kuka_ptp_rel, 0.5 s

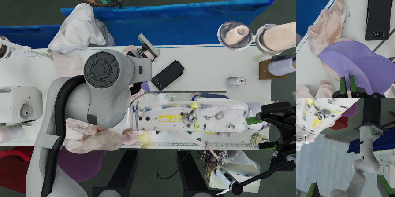R joints -5 19 -24 -86 45 57 30, 491 -281 416, -35 78 -52, -82 -52 -22, 88. L joints -8 26 -8 -89 5 120 27, 690 86 249, 10 0 -100, -68 -73 -6, 8. Camera 621 -20 909, -6 6 -100, -1 -100 -6

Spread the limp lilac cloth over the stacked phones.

L: PTP_REL {A1 -3.33, A2 4.07, A3 0.07, A4 1.23, A5 1.31, A6 3.27, A7 -6.31}
L: GRIP(0.0)
